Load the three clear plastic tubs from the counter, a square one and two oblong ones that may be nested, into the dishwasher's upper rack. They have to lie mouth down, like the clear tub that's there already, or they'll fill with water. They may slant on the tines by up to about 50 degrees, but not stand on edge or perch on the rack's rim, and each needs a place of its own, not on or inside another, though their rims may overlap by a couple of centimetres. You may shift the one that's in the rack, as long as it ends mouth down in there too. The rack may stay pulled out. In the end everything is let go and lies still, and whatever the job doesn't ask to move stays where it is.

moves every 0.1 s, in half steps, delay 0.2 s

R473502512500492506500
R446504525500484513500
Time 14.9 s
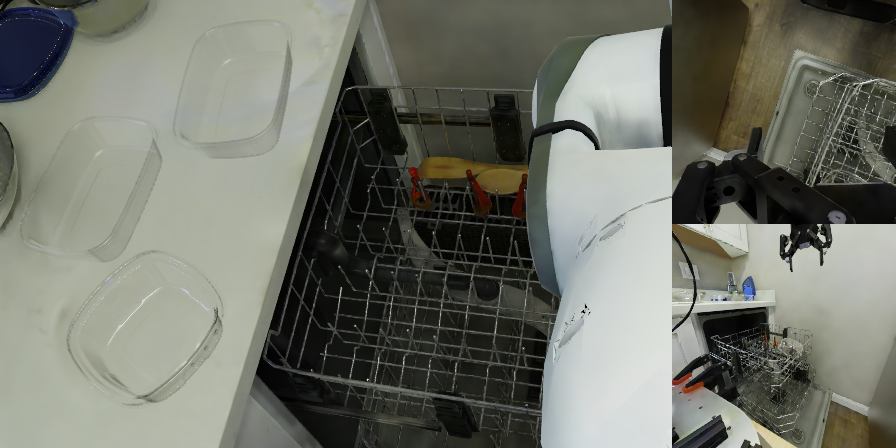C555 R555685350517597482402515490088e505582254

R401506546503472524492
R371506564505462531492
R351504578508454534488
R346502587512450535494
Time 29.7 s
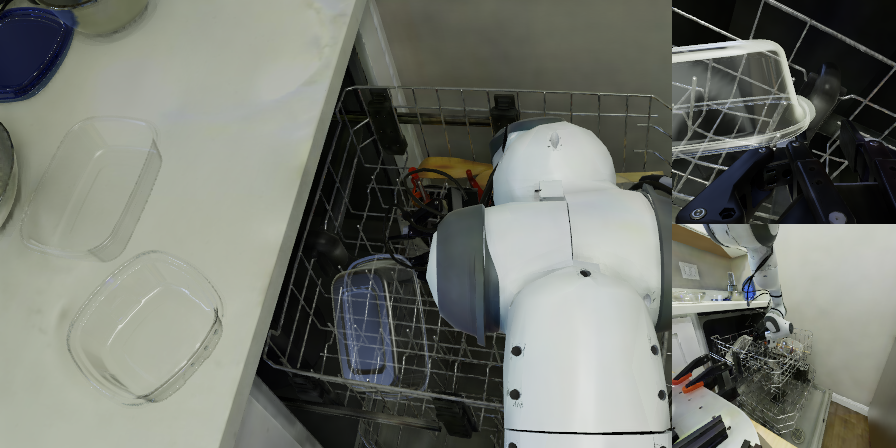C555 R454779415411541519502462592031e508653335

R540480460505484458500
R527454450522470463500
R509424440541450475500
R498406434555432486500
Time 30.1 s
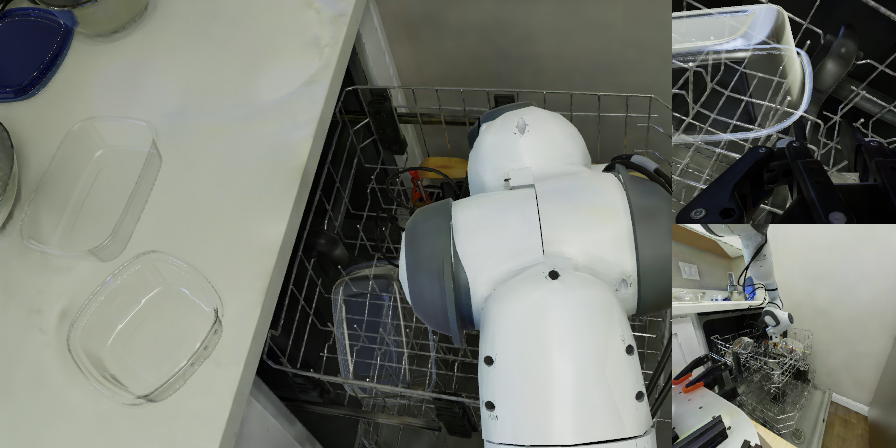C555 R460778413420559514486459590031e504643333

R490400432559420494500
R485398430559412500500
R481400433559410506500
R481402435560408511500
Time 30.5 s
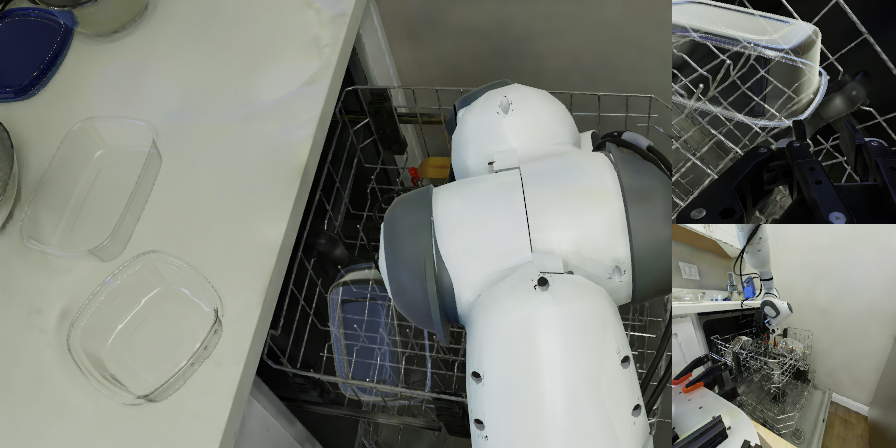C555 R458766406420560500453438563031e503634330

R482406440560408515500
R483406442559408519500
R479406447560408523500
R478406451561410526500
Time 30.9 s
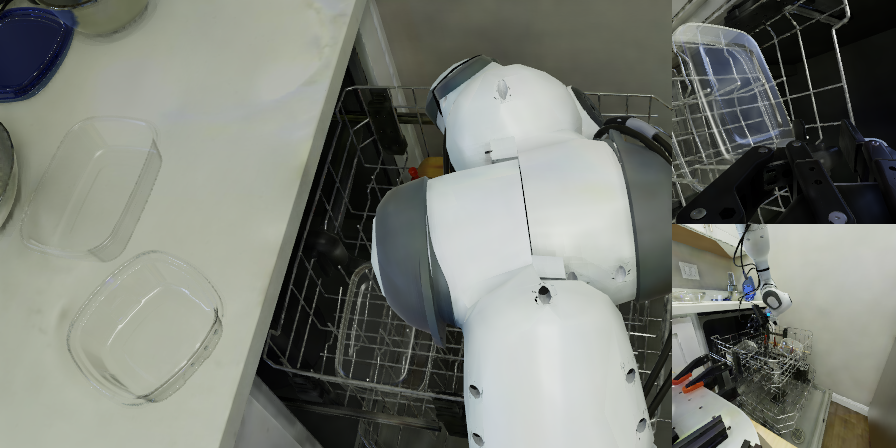C555 R455755400421559482438425523031e503629328

R475406454562410530500
R475406452561410532500
R473406452560412536500
R473404452559412538500
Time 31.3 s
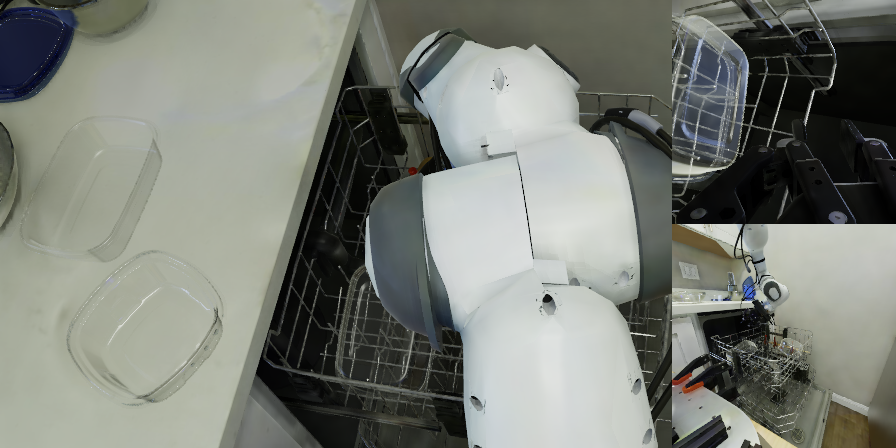C555 R450742393428559463452419466031e502624326

R472402449559412540505
R472400449558414542505
R471398447557414544500
R470396444557414545500
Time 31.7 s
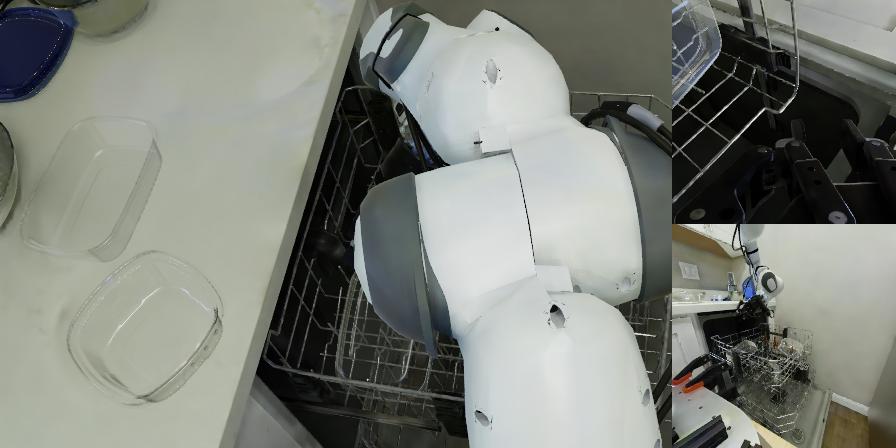C555 R445731388435559452483428433036e502620323

R467394439556416547500
R464392436556416549500
R460390428556418549500
R458390421555420551500
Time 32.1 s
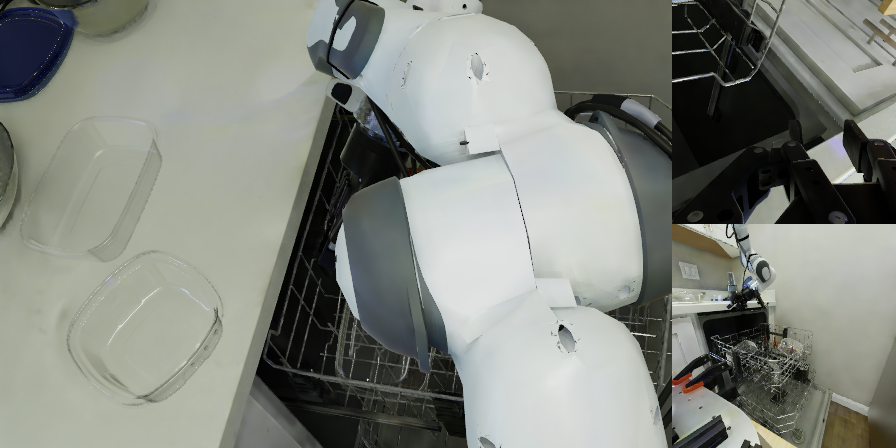C555 R437715381445562444534455417036e500612318

R454390414553420551505
R450390406551422550505
R448400406544428548500
R448412408538432546500
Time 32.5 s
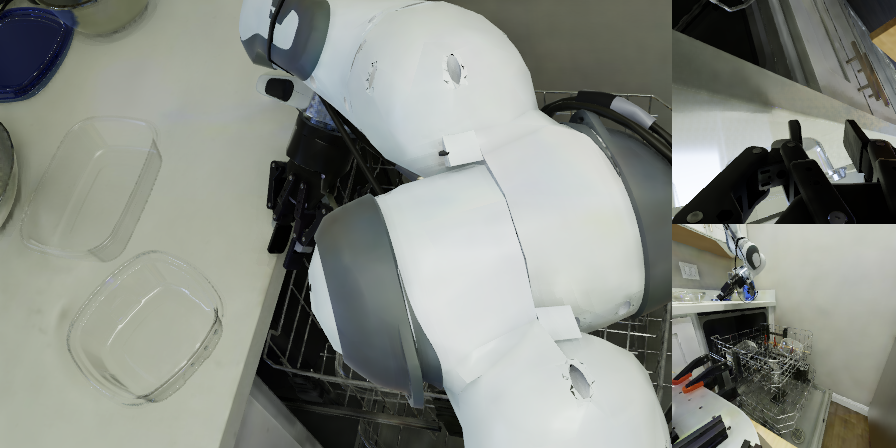C555 R429702373451565442567485427041e498605312

R457434419530446539500
R464452430521458532500
R483472448514472521500
R496484465508484515500
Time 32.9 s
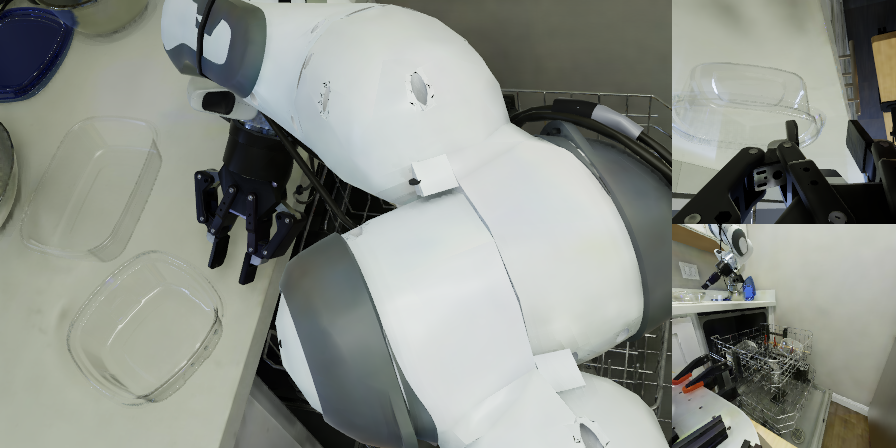C555 R419691363456567440585510448041e496599305

R503490476503490511500
R505492483501494509500
R505492485501494509500
R504490487501496509500
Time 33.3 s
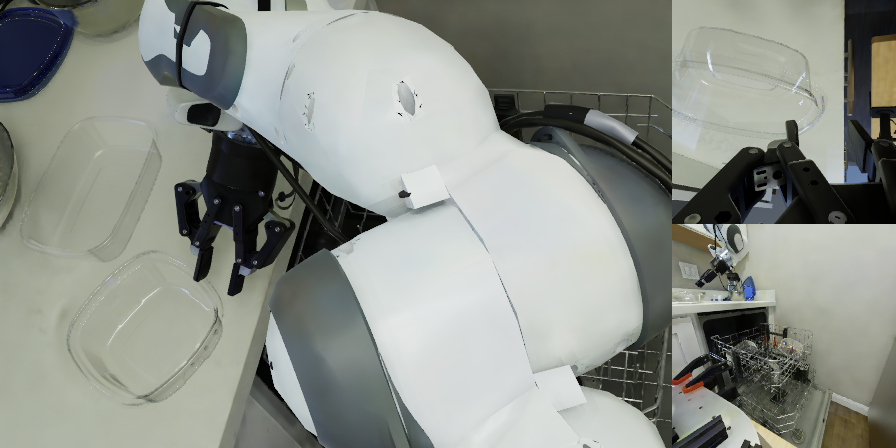C555 R418690360457567440587514454041e495598302

R502490486500498506500
R501490490
R502492492
R501494496
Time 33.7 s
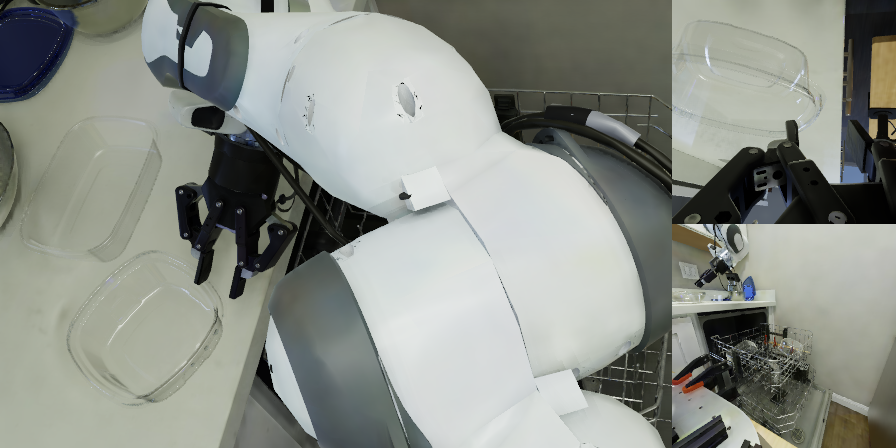C555 R419689359456567440588517455041e496597301

R499496497
hold
hold
hold
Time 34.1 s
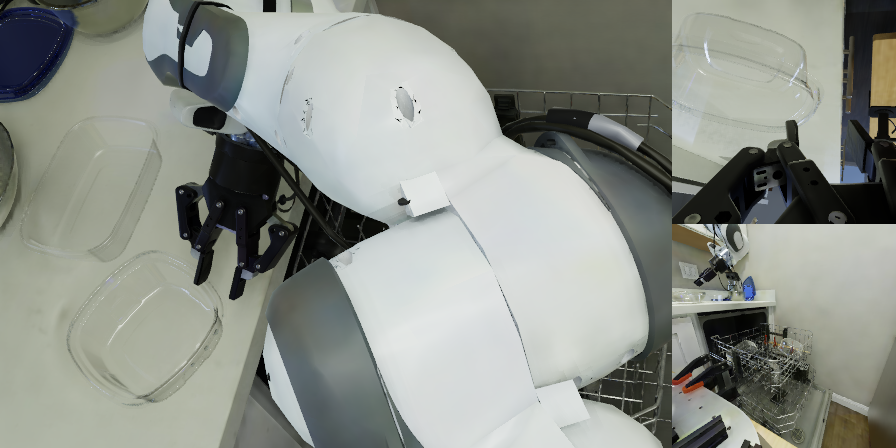C555 R419688359456566439588517455041e496596300

hold
R485512481492500504500
R472522462485500508500
R460540447477500512500
R453554443475500513500
R456560454482500511500
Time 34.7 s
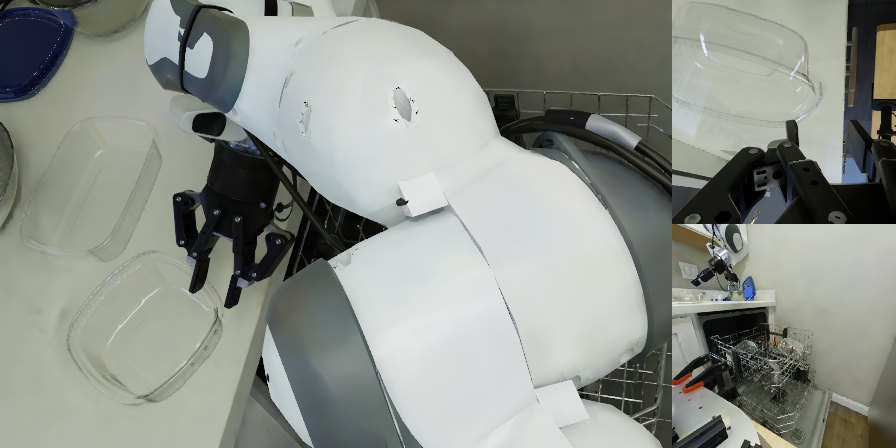C555 R416690353453560435587517453041e495597302

R462562469489500509500
R469552486496502505500
R474544496
R480530504
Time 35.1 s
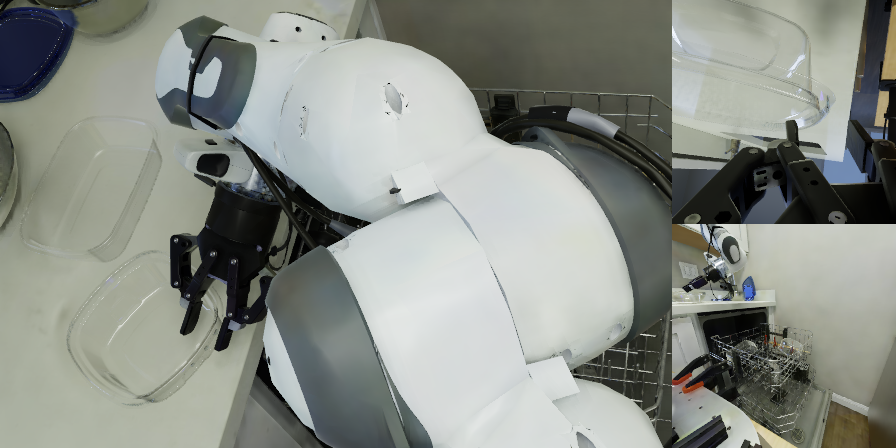C555 R412698346452553430586516452041e494599304

R483520507
R484514510
R484512510
R486512510
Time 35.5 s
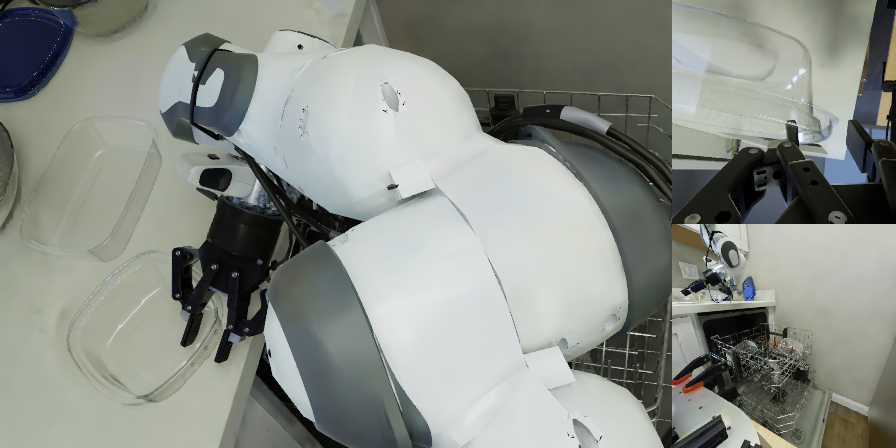C555 R412699346451552430586516452041e494600305

R487510508
R492508506502500501460
R497504503500500500460
R501502504500500500462
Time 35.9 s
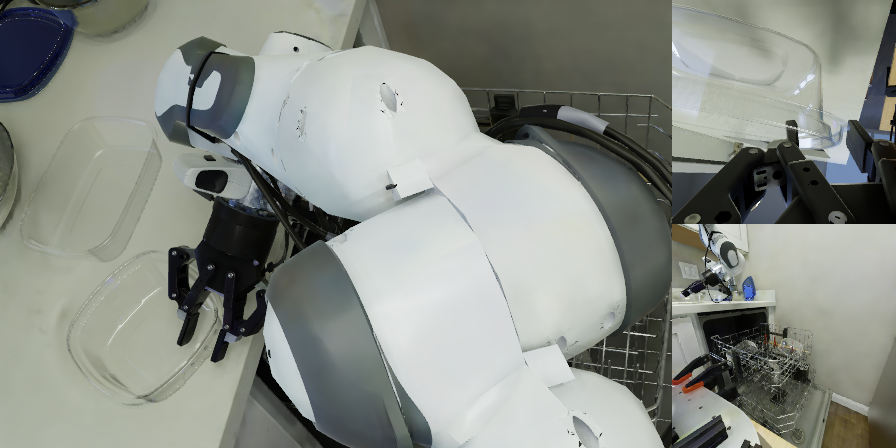C555 R410701347451554432586517452034e494600306

R503500505500500500471
R503498505500500500481
R503498503500500500486
R504488501500500500486
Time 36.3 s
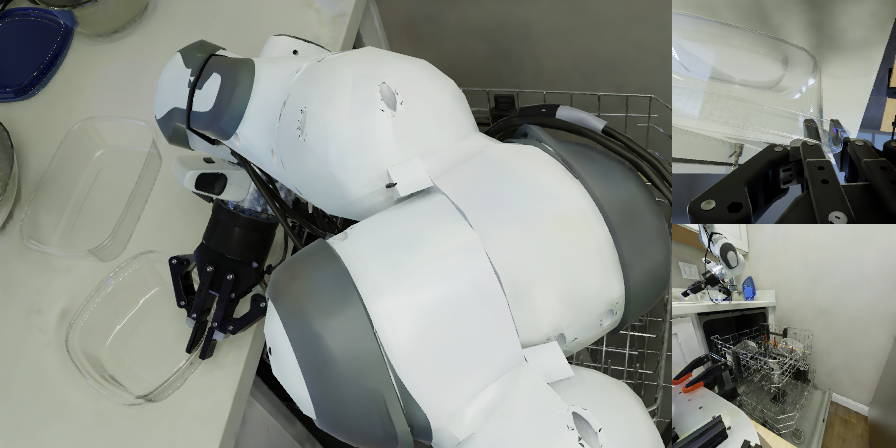C555 R410701347450554432586517452014e494601306

R507478498500500500487
R511458497
R516440495
R520426490
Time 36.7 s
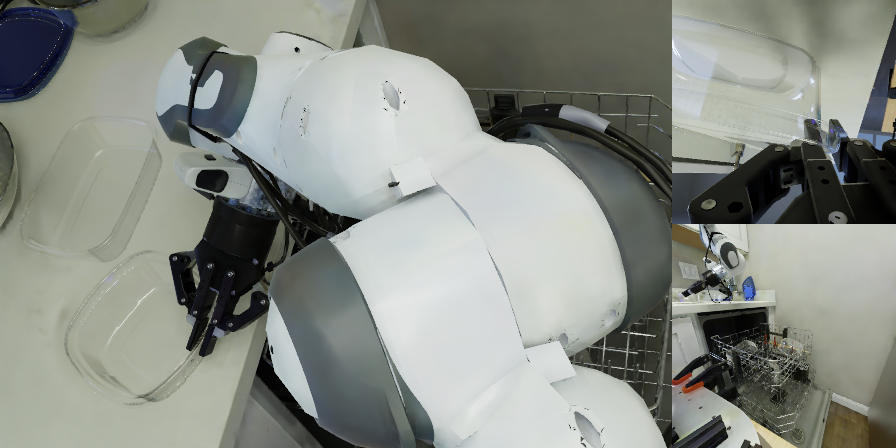C555 R410700348450554432585518451013e494600305

R521418486
R518434485
R512454483
R507470483495500496490
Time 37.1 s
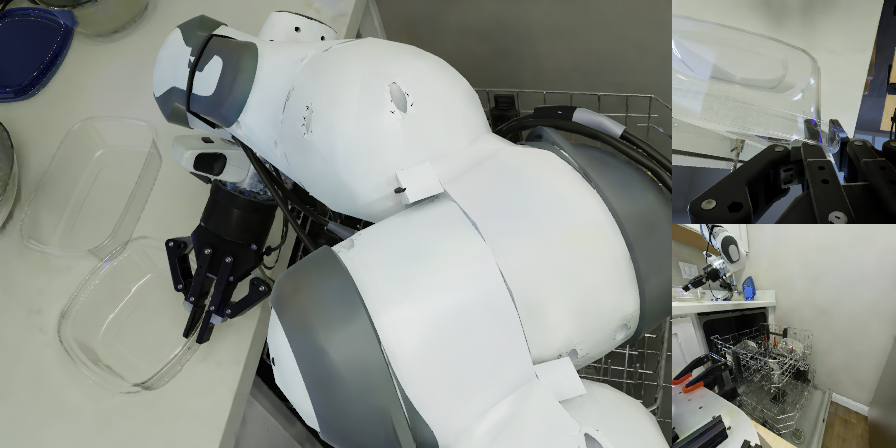C555 R412692349450554433586520452013e495598303

R506480481493500496490
R505482483493500496490
R507482483493500496490
R506484487
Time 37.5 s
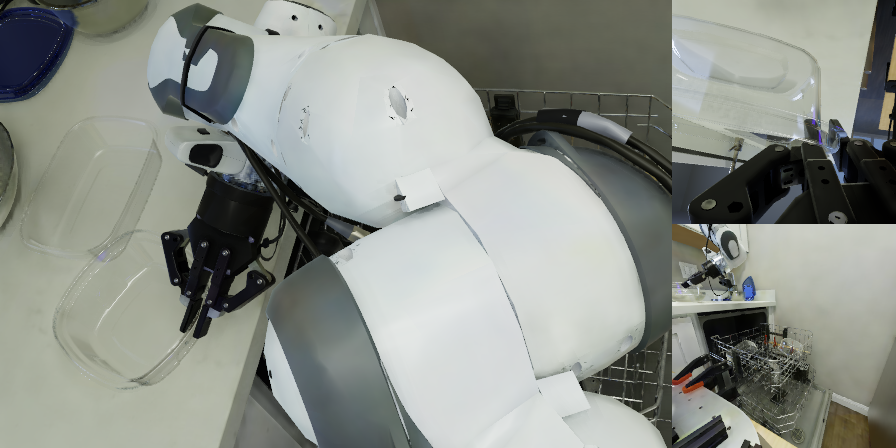C555 R412690348451554432586519452013e495597301

R504488493
R503492497
R503496499
hold
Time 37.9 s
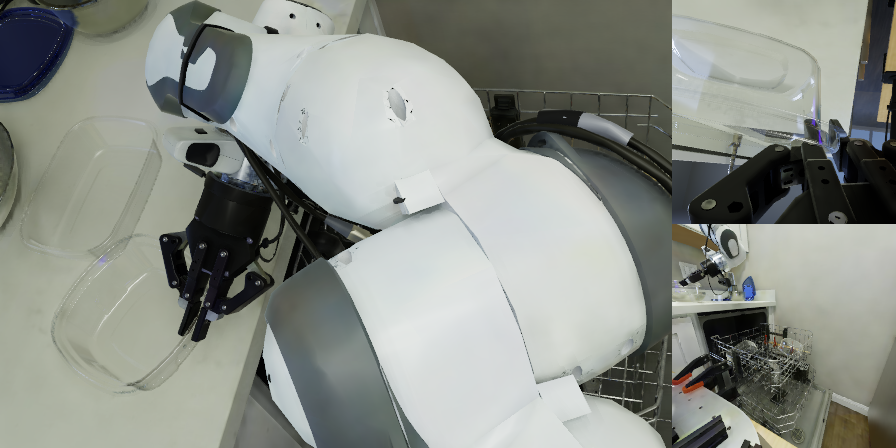C555 R412689347451554431586517452013e495597301

hold
R503504499
R503504499
hold
hold
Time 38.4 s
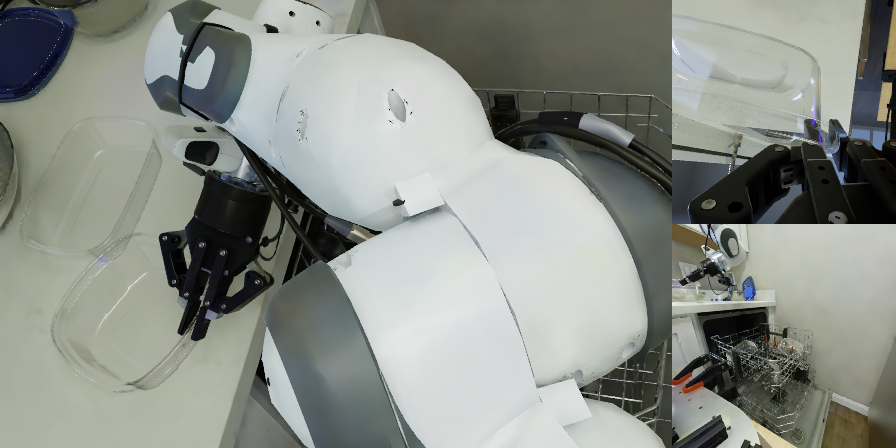C555 R413689346451554431586517452013e495596300

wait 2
R526484517501510496490
R555466532501520490490
R591450558499542483490
R615440574497558476490
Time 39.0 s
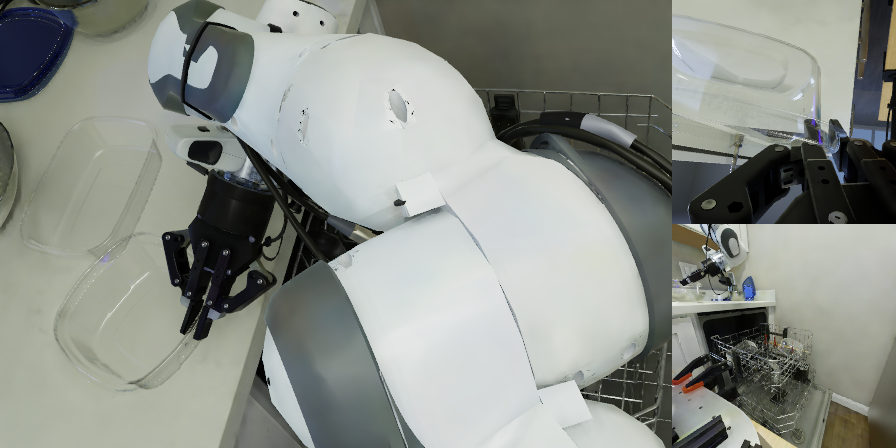C555 R415688348450554433585516449013e497595298

R621450583491574474490
R616464583489586475490
R597488583481592481490
R583508583477598486490
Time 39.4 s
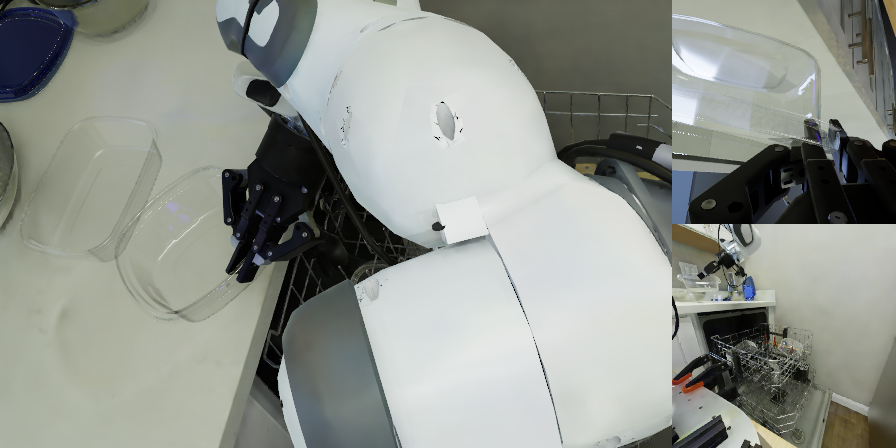C555 R435678364433558453559504420013e501590289

R569524581469598492490
R562534581465600499490
R557542579458596506490
R553546578454594513490
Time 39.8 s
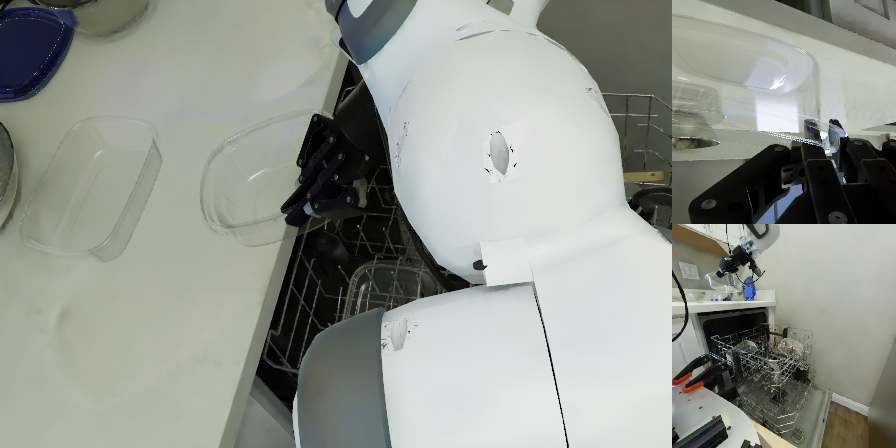C555 R446679377417554483513489401013e503587283

R548550578448592519490
R545552577445588522490
R540558578440584529490
R536564579439580533490
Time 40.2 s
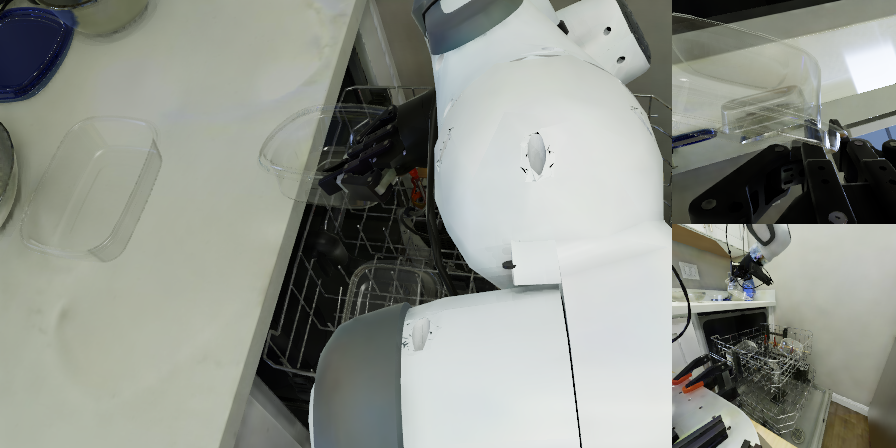C555 R453683388411544509474467409013e505587283

R533572580437576539490
R531578581435574544490
R530582583434570548490
R528586582435568553490
